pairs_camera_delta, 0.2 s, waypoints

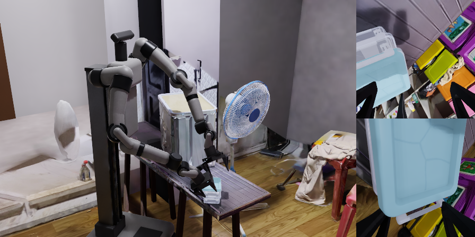R 151 352 1713, 56 73 41, 83 -50 -25, 60. L 205 268 1792, 36 92 -16, 88 -39 -28, 89. Camera 993, 0 -94 -34

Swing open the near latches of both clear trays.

R: position x=+6 y=+5 z=-1 rotation rx=-0.6 ry=+0.3 rz=+0.1 grip=-1 | L: grip=+1
